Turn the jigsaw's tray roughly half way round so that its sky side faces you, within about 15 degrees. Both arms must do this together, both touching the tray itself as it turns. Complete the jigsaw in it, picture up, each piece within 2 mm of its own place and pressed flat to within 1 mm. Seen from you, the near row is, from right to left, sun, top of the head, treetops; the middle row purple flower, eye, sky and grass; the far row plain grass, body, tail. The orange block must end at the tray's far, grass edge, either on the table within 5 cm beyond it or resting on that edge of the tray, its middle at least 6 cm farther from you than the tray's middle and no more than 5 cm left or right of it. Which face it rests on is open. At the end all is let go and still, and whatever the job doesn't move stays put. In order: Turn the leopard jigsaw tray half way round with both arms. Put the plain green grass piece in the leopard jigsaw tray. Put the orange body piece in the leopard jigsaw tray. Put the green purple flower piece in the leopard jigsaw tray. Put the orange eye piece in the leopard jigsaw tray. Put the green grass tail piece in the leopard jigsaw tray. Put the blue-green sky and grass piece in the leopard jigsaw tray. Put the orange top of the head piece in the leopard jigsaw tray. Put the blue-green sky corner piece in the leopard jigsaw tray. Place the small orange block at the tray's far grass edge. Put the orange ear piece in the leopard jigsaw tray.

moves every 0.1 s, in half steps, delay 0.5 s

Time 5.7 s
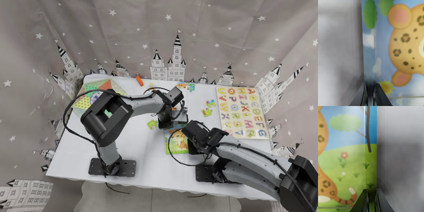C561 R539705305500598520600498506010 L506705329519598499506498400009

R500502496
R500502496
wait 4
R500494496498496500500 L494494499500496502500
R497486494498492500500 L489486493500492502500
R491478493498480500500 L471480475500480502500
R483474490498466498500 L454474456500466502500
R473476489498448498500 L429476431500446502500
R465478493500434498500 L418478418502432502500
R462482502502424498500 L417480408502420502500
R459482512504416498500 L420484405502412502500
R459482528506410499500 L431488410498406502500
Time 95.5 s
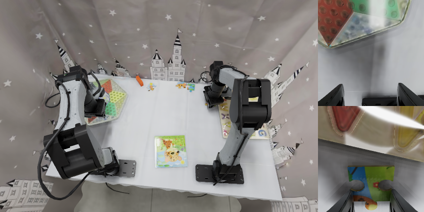C561 R560705360499600496525496403038 L432676329500600499600500495055

R354484362500338500500
R354482368502340502500
R355480372504342504500
R355482373502344504500
R378490385502350504500
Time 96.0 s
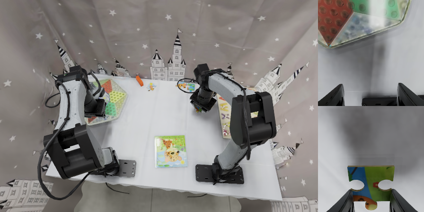C561 R539695342502600496590497456038 L432676329500600499600500495055

R396494400502358504500
R437506436500376504500
R464514463503388506500
R486516481503404508500
R496520484501414506500
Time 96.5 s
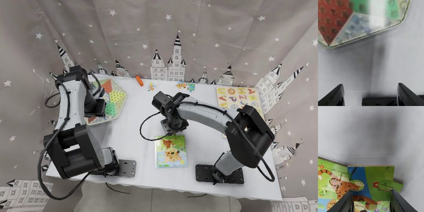C561 R508695315504600499581497558038 L432676329500600499600500495055

R497516486501428506500
R493508491503440508500
R491504493503456508500
R491500493503466506500
R490496497503476506500
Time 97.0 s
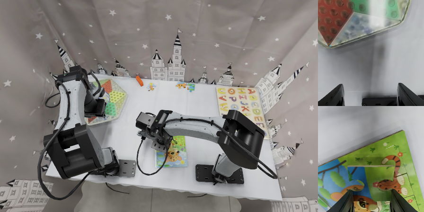C561 R502699306505600500527499596038 L432676329500600499600500495055

R492494497503484506500
R496494498502490504500
R496492496502492504500
R496492496500494504500
R496492496500496504500
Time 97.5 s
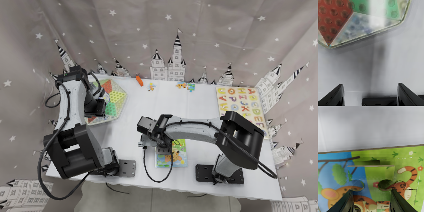C561 R501702305504600501502499600038 L432676329500600499600500495055

R496492498
R496492498
R498492500
R498494500
hold
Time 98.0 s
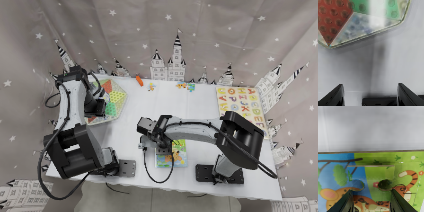C561 R501702305504600501498499600038 L432676329500600499600500495055

hold
hold
hold
R502506496
R503510494
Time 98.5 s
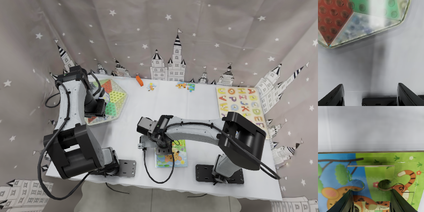C561 R501701305502600502497498600038 L432676329500600499600500495055

R505514489
R501512492
R499510492
R497508492
R497504494
R498500498
R494498501
R496498500
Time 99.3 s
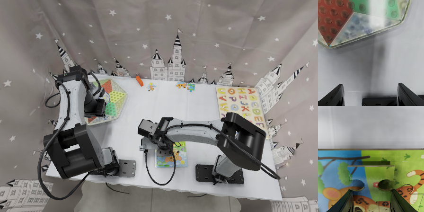C561 R502703303503600501496499600038 L432676329500600499600500495055

hold
hold
R492496503
R488494503
R490494503
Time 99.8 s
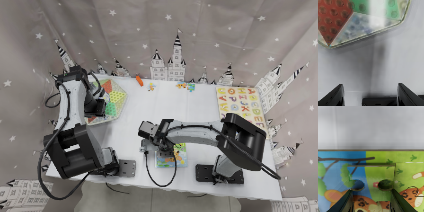C561 R502704302503600502496498600038 L432676329500600499600500495055

R490494503
R494498503
R498500500
hold
hold
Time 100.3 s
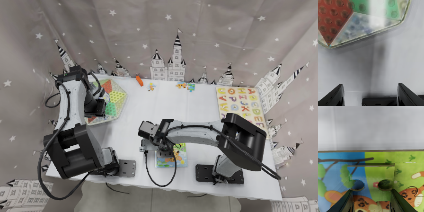C561 R502704303502600502497498600038 L432676329500600499600500495055

hold
hold
R498500500500500500517
R500500500500500500517
R498500500500500500510
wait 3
R500484504500504502500
R501466506500506502500
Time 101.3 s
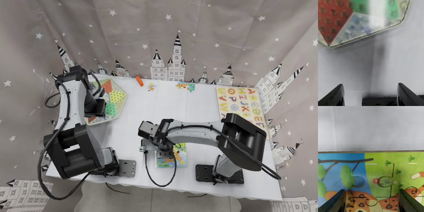C561 R502704303502600502497498600054 L432676329500600499600500495055

R510440545502530518500
R520418586503552532500
R542436645506570542500
R551464674508570543500
R551490692512566545500
R544500699521560546500
R536502705529556545500
R531498714535556545500
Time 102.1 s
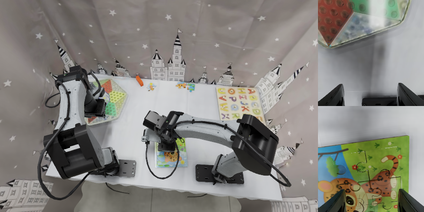C561 R506694314489599506521496598054 L432676329500600499600500495055

R527486718542556542495
R526476723548558540495
R524474701547556534500
R524478681545556530500
R519488635540558520500
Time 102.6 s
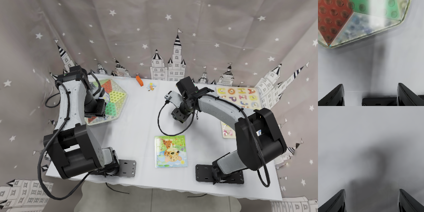C561 R521696351474594524566499575054 L432676329500600499600500495055

R518498599536564515500
R514502565529560509500
R510510541521554506500
R511512527515542505500
R514510523512534503500
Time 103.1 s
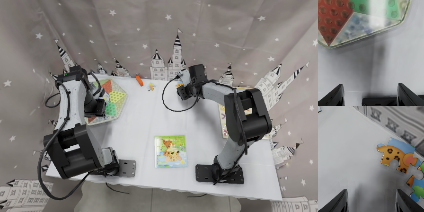C561 R527697382473581552588499547050 L432676329500600499600500495055

R516508519510526501500
R513506515510518501500
R509506511508512499500
R509506511506508499500
R507504509506506499500
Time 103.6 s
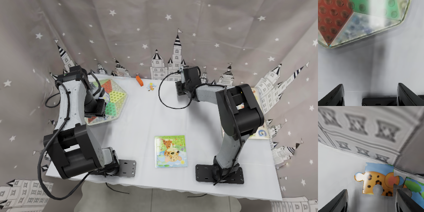C561 R527699388487574566598499521050 L432676329500600499600500495055

R505506510504504500500
R505506508
R503504506
R502500504
hold
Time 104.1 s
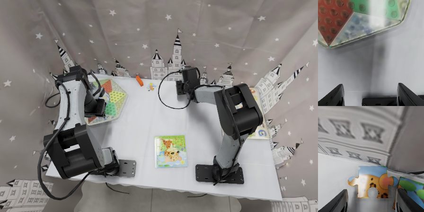C561 R528699389491573568599499515050 L432676329500600499600500495055

hold
hold
hold
R500508500
R496516500
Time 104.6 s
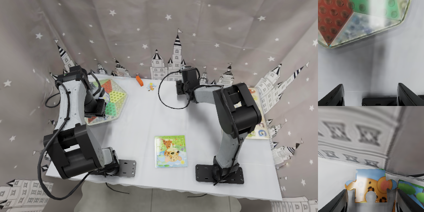C561 R529700390492572569599498513050 L432676329500600499600500495055

R496522500
R494526501
R494520499
R494516501
R494510499
R494508499
R494508499
R494508499
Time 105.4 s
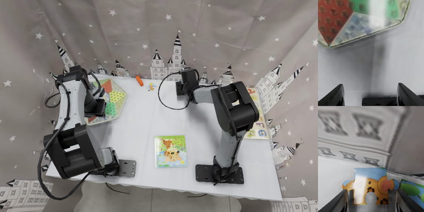C561 R529704390492572569599498513050 L432676329500600499600500495055

R494506497
R496504496
R496502496
R496504496
R496504496
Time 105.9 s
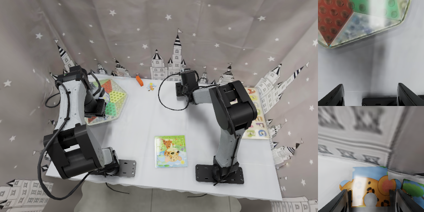C561 R529705390492572569599498513050 L432676329500600499600500495055

R496502496
R496502496
hold
hold
R502504500
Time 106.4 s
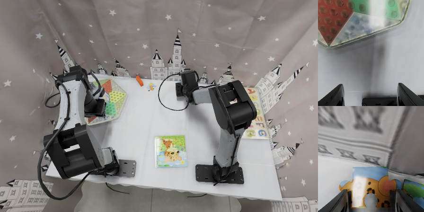C561 R528705391492572569599498513050 L432676329500600499600500495055

R502504500
R502504500
R502504500
R502504498
R502504498
R502504498
R502504498
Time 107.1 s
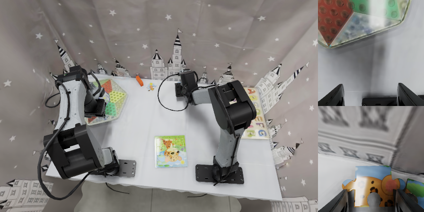C561 R528705390492572569599498514050 L432676329500600499600500495055

R502504498
R502504498
R502504498
R502504498
R502504498
hold
R502504498
hold
hold
R500504498
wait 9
R502502498500498500485
R502502498500498500485
R502502498500498498492
R500502496
R500502496
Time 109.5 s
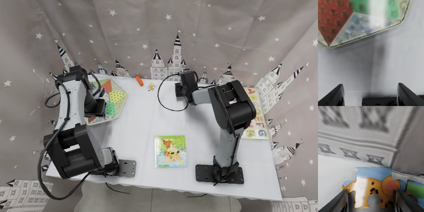C561 R528705390492571570599498513050 L432676329500600499600500495055

R502502496
R497498490498500498507
R492494483
R482492462
R470490441
R458490424
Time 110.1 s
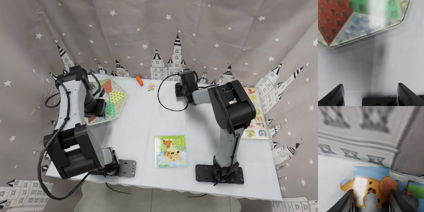C561 R528705391491571570599499514038 L432676329500600499600500495055

R456492422
R463492433
R470494445
R478494460
R483494470
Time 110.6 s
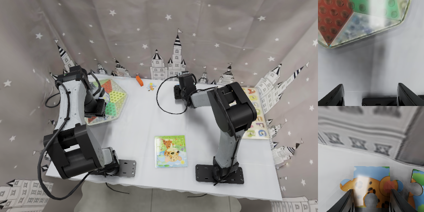C561 R524705384492571570599497515038 L432676329500600499600500495055

R488494477
R490494481
R492494485498500504517
R493494487498498504517
R491494489498498504510
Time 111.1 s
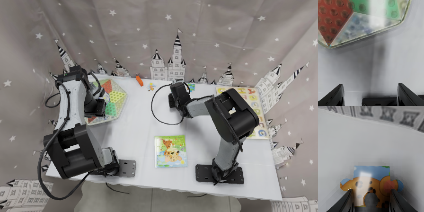C561 R519705375493571570599496514038 L432676329500600499600500495055

R489494489496496504500
R489496489496496504500
R491494493
R494486499490498501500
R498478502482500498500
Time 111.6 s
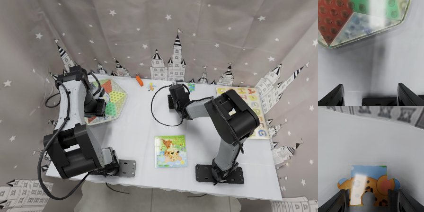C561 R519705373494571571599496512054 L432676329500600499600500495055

R501474506457500494500
R503468510439502492500
R505468512429504491500
R517484504422506487500
R524506482422504485500
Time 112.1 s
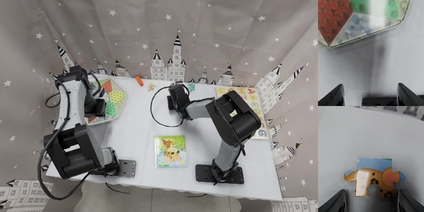C561 R518705371492575565599497515054 L432676329500600499600500495055

R527512471428502485500
R524506476443502488500
R519498486457502490500
R516496496471502493500
R514496503482500496500
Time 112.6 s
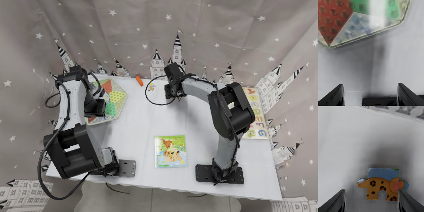C561 R515700374496595530599499517054 L432676329500600499600500495055

R513498511492500497500
R510498519
R507498527
R505496532506502501500
R503496536508502501500
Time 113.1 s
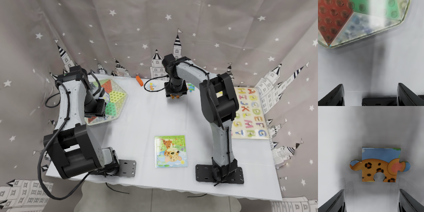C561 R517701369502600499599498516054 L432676329500600499600500495055

R503496532508502501500
R502498520506500501500
R499500512
R497500508
R499500508
